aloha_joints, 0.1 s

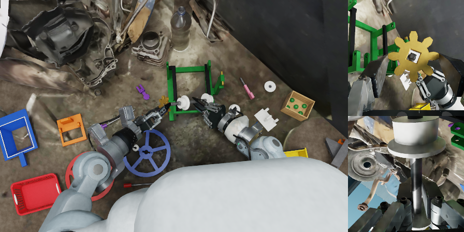R joints -92 68 17 105 139 -20 13, 362 -46 251, 70 66 -29, -62 35 -70, 12. L joints 100 -53 -22 -124 -80 23 0, 329 62 329, 62 -68 -39, -9 -56 82, 62. Camera 104 48 1194, 22 -2 -98, -9 -100 0
[1.737, -0.917, -0.380, -2.165, -1.393, 0.397, 0.008, 0.61, -1.608, 1.195, 0.303, 1.831, 2.433, -0.353, 0.220, 0.12]

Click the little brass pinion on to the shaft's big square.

[1.724, -0.903, -0.356, -2.159, -1.396, 0.376, 0.000, 0.20, -1.608, 1.195, 0.303, 1.831, 2.433, -0.353, 0.220, 0.00]
